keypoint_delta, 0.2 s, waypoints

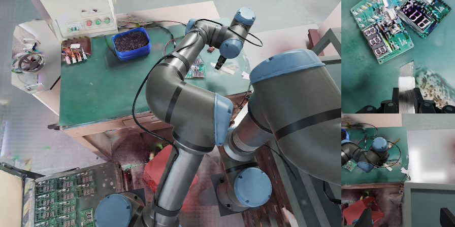R 436 192 351, -9 88 46, 98 1 17, 87. L 244 837 656, -12 99 6, 48 1 88, 21. Camera 1373, 0 91 42, 100 0 0

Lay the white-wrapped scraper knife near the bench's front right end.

L516527465486500480511500515
